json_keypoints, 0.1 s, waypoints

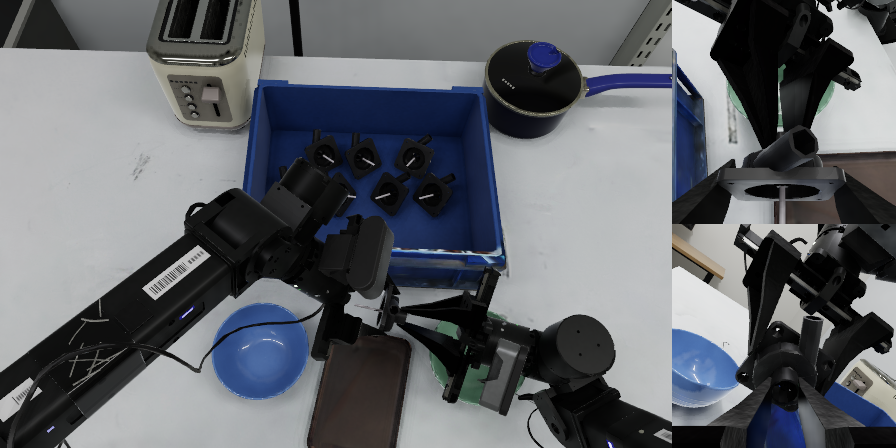R 226 -49 156, 23 97 10, 78 -24 58, 17. L 232 -17 164, -16 -69 -70, -97 23 0, 54. Camera 41 32 776, 44 1 -90, 3 -100 0
{"right": {"points": [198.1, -165.1, 144.1, 211.3, -44.4, 144.8, 239.8, -53.2, 166.3]}, "left": {"points": [251.5, 65.6, 248.6, 196.2, -8.7, 163.9, 267.8, -25.9, 164.3]}}

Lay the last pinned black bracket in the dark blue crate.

{"right": {"points": [198.3, -165.2, 143.7, 201.9, -41.7, 137.4, 249.0, -56.1, 172.4]}, "left": {"points": [251.5, 65.7, 249.8, 216.7, -13.9, 165.4, 248.6, -21.5, 165.8]}}
